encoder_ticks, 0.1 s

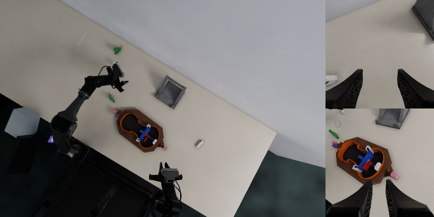R joints 6 55 -46 30 55 -25, 224 -184 239, 48 47 -74, 42 -86 -28, 20. L joints 4 122 -91 -33 41 53, 523 264 114, 50 -31 -81, -49 -87 3, 54. Camera 399 -84 1314, 7 5 -100, 50 -86 -1
2121,2670,1527,2388,2671,1765,20,2093,3431,1007,1674,2516,2656,54

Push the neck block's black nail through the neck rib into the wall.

2116,2665,1527,2398,2668,1758,20,2122,3463,957,1716,2537,2604,52
